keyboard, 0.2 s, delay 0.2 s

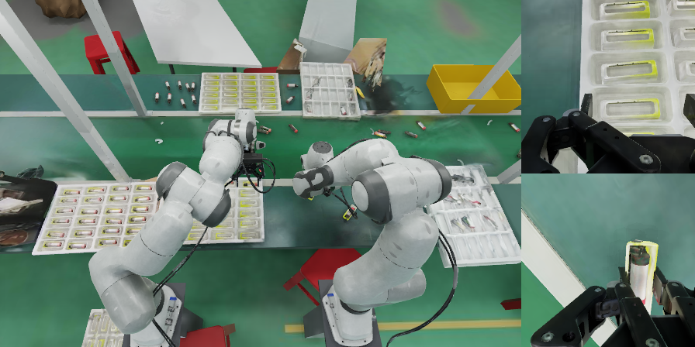R 227 1155 614, -1 100 -2, -53 -2 -85, 27. L -35 1129 633, 3 80 -60, -100 4 0, 88. Camera 1203, 2 85 53, 100 -2 0

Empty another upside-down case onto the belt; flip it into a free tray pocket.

R> a23 r9 w13 k4 e6 j3 x27 L> a14 r12 w14 i9 e9 l11
